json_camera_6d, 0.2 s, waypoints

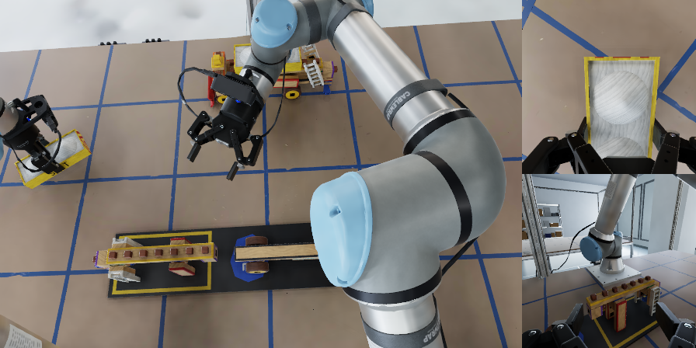R -104 -7 669, -45 88 -13, -88 -41 23, 88. L -536 -40 872, 6 40 91, 58 73 -36, 77. Camera 807, -6 -39 -92
{"right": {"position": [-0.104, -0.007, 0.669], "rotation": [-0.146, -0.219, -0.965, -0.882, -0.414, 0.227], "gripper": 0.088}, "left": {"position": [-0.536, -0.040, 0.872], "rotation": [0.814, -0.550, 0.185, 0.577, 0.734, -0.358], "gripper": 0.077}}

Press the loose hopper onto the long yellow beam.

{"right": {"position": [-0.104, -0.007, 0.669], "rotation": [-0.146, -0.220, -0.965, -0.882, -0.413, 0.228], "gripper": 0.087}, "left": {"position": [-0.537, -0.046, 0.860], "rotation": [0.814, -0.551, 0.185, 0.578, 0.735, -0.355], "gripper": 0.037}}
